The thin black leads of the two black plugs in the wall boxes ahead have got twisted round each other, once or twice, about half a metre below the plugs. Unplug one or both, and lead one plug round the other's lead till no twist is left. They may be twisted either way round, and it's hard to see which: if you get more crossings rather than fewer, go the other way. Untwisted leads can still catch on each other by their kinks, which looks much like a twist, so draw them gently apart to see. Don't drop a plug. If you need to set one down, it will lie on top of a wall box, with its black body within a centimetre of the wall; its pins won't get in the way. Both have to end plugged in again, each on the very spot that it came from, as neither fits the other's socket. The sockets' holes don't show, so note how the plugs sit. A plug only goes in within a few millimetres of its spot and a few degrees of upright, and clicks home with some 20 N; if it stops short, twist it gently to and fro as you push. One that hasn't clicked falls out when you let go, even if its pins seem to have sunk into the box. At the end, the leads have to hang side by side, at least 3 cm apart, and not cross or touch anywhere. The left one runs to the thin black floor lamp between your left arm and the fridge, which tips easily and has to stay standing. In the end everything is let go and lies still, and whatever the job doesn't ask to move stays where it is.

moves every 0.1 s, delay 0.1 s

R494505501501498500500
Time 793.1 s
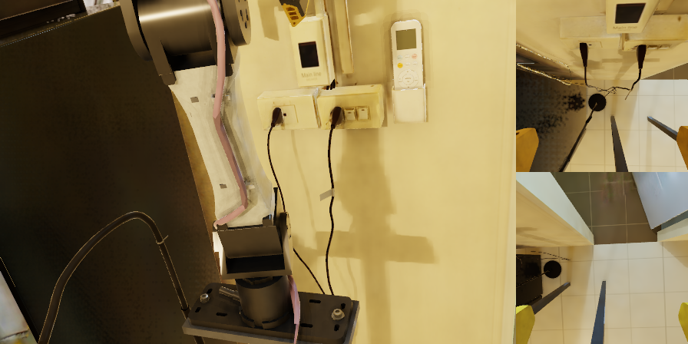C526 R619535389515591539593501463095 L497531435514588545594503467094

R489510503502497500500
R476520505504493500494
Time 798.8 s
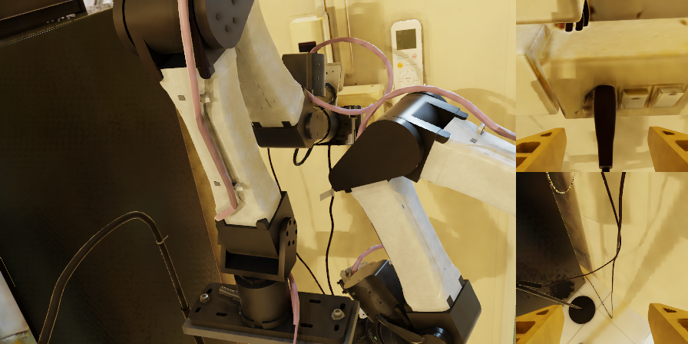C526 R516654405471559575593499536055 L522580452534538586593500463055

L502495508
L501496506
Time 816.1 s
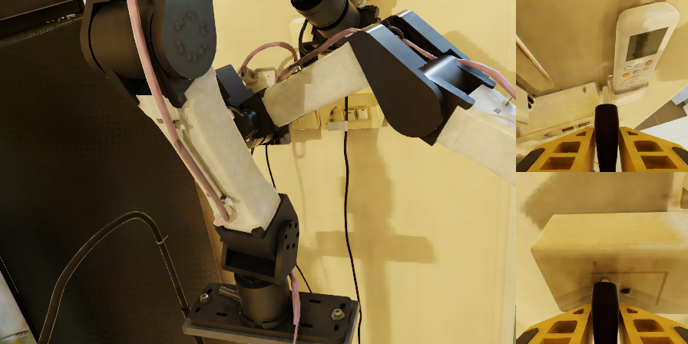C526 R496579466530528591595500469015 L537549443545563563581500442015

R558491533505513501490
R535494521504508501490
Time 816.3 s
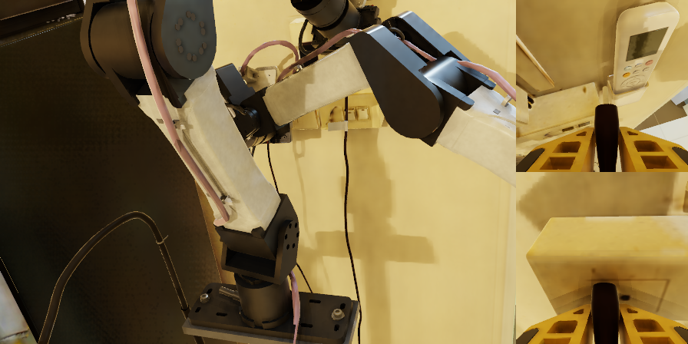C526 R496579466530528591595500469015 L537550443545563563581500442015

R515498509503503501490
R495501496501498500490
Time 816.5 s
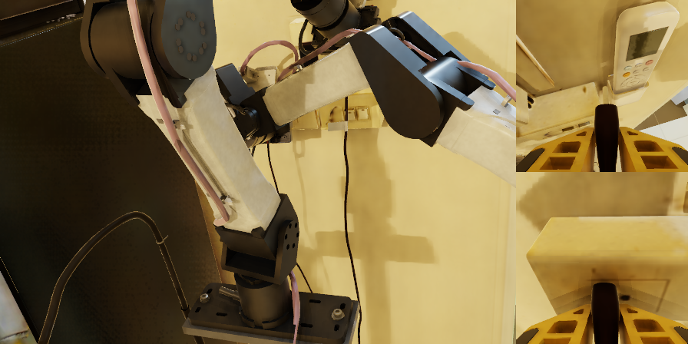C526 R496579466530528591595500469015 L537550443545563563581500442015

R497501498
hold
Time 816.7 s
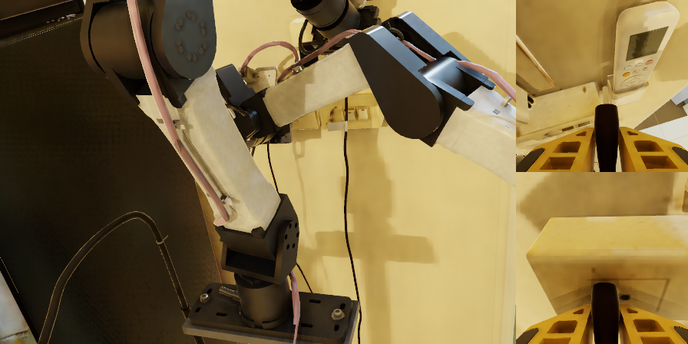C526 R496579466530527591595500469015 L537550443545563563581500442015

hold
hold
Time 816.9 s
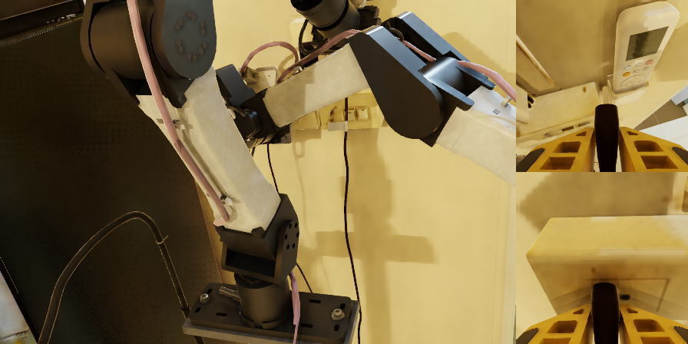C526 R496579466530527591595500469015 L537550443545563563581500442015

R499501498500499500540
R499500497500499500540
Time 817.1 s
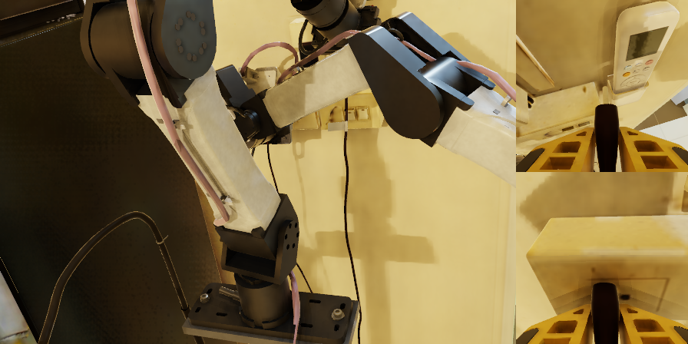C526 R496579466530527591595501468021 L537550443545563563581500442015

R495500487499499499528
R492498479
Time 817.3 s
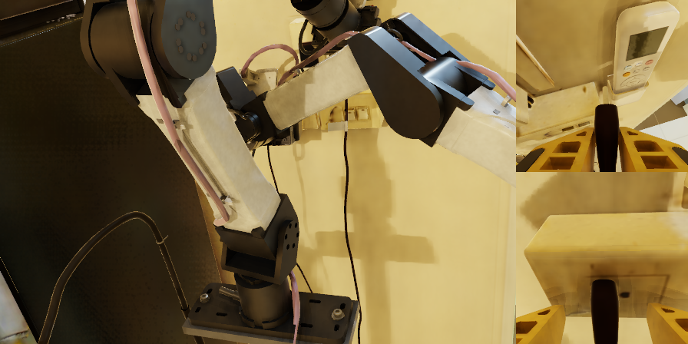C526 R497581466530527591595500468054 L537550443545563563581500442015

R492495468499497500500
R489487459500495502500
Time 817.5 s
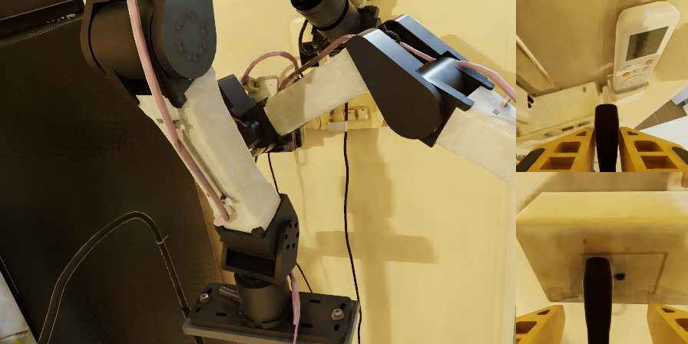C526 R497584464531528591595497469054 L537550443545563563581500442015

R495482453500489503500
R501480452501484505500
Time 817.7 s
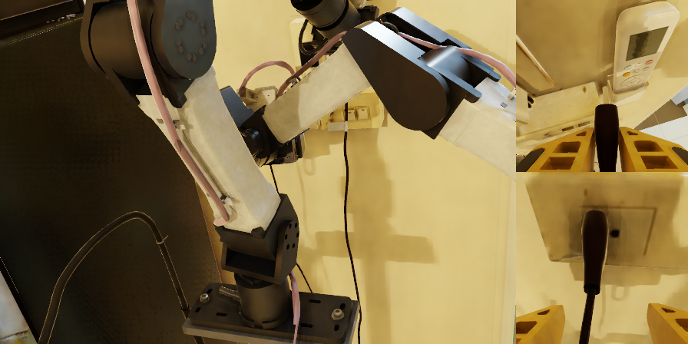C526 R496586456528530591596494472054 L537550443545563563581500442015

R507485452499479506500
R505489454498475506500
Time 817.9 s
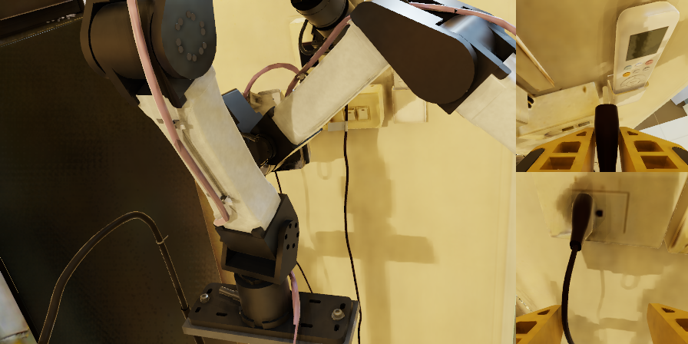C526 R498585445519532593598495482054 L537550443545563563581500442015

R508495452497474503500
R504497451496471504500
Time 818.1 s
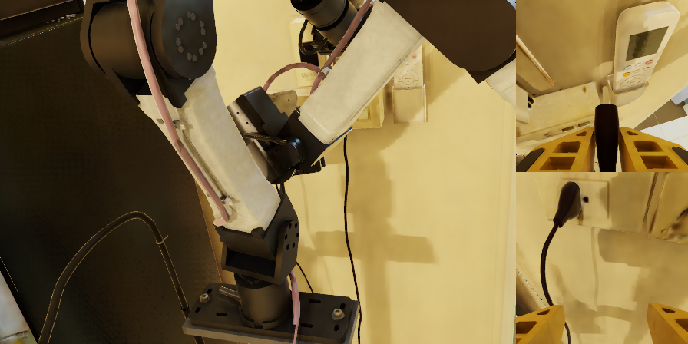C526 R502585439512534593599494489054 L537550443545563563581500442015

R508498450496470504500
R514498450496469505500
